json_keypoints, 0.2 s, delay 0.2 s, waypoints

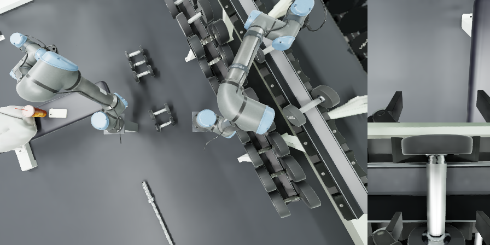R 425 -759 853, 12 -24 -96, -90 -43 0, 88. L 436 703 604, 0 0 -100, -93 -37 0, 87. Camera -127 -185 1708, 10 -1 -99, -3 -100 1
{"right": {"points": [411.2, -730.0, 968.7, 473.7, -736.2, 853.2, 376.6, -782.2, 853.1]}, "left": {"points": [435.4, 703.2, 724.0, 385.9, 683.0, 604.0, 485.3, 723.0, 604.0]}}

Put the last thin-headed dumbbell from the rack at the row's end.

{"right": {"points": [415.7, -740.7, 929.7, 477.7, -746.2, 814.0, 381.2, -793.1, 814.2]}, "left": {"points": [435.2, 703.8, 724.4, 385.9, 683.1, 604.2, 485.9, 722.9, 604.6]}}
